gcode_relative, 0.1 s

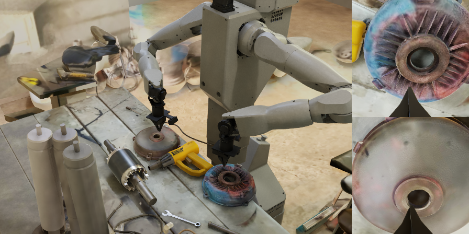R 384 -80 101, -2 0 -100, 94 34 -2, 0. L 305 331 135, -3 -2 -100, -42 91 0, 0. Camera 1220 1334 1295, -46 -69 -56, -83 55 0

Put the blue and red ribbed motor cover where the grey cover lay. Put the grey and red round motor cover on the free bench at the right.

T1 G91 G1 X-0.8 Y0.0 Z-0.6
T2 G91 G1 X-2.2 Y2.4 Z-3.2 A0.4 B0.1 C-1.1 S0.0
